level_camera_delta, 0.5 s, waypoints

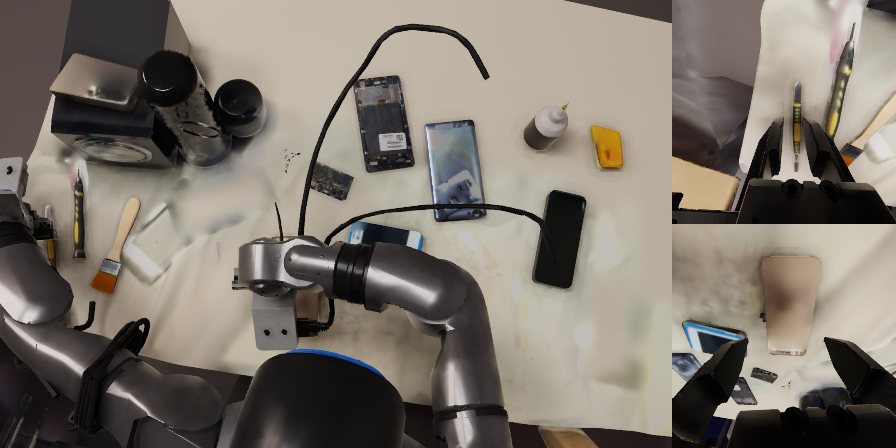R -59 899 102, 11 99 3, -99 11 -2, 81. L -408 937 171, 0 99 13, 99 -1 10, 21. Camera 965, 0 98 19, 100 0 0

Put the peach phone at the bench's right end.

R497499499498502501501 L498462497499499501501
